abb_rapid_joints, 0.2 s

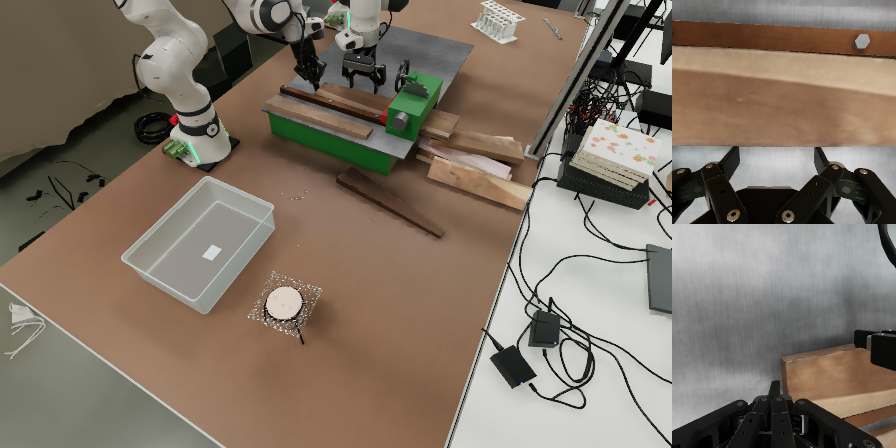R joints 16 -13 48 -160 -17 158 -11, 226 -175 122, 32 0 -95, 95 1 32, 0. L joints -50 48 -16 -70 14 113 18, 379 -112 121, 1 5 -100, -100 -9 -2, 87. Camera 862 -1145 868, -30 52 -80, 87 49 -1
T_ROB_R: MoveAbsJ [15.8,-13.3,48.1,-159.8,-16.7,158.3,-10.7], vmax, fine, tool0;
T_ROB_R: g_MoveTo 0.0;
T_ROB_L: MoveAbsJ [-49.9,47.8,-16.1,-70.4,13.8,113.5,18.4], vmax, fine, tool0;
T_ROB_L: g_MoveTo 87.1;

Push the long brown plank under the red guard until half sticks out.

T_ROB_R: MoveAbsJ [13.1,-10.8,46.6,-157.2,-18.8,157.9,-13.7], vmax, fine, tool0;
T_ROB_R: g_MoveTo 0.3;
T_ROB_L: MoveAbsJ [-50.2,49.2,-16.0,-68.8,13.9,113.3,18.6], vmax, fine, tool0;
T_ROB_L: g_MoveTo 87.8;
